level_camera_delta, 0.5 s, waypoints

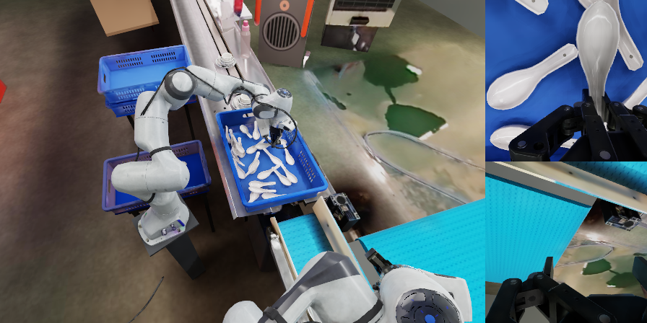R 370 646 127, 42 85 31, -59 0 80, 88. L 169 1026 857, -4 100 -2, -19 1 98, 13. Camera 1051, 0 81 59, 100 0 0

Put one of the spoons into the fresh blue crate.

L522500500501500496491
